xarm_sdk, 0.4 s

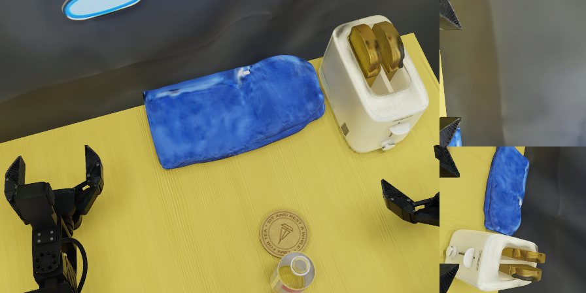R 374 -328 205, 79 21 -57, 25 -97 0, 108. L 585 230 190, 96 -12 -27, -13 -99 -1, 108. Camera 163 66 1079, 35 -11 -93, -30 -95 0
right.set_servo_cartesian([373.7, -327.5, 204.7, -179.6, -55.2, 14.3])
right.set_gripper_position(850)
left.set_servo_cartesian([584.9, 230.3, 190.3, -177.1, -74.2, -10.1])
left.set_gripper_position(850)

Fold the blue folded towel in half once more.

left.set_servo_cartesian([584.8, 208.2, 175.4, -182.2, -70.0, -5.0])
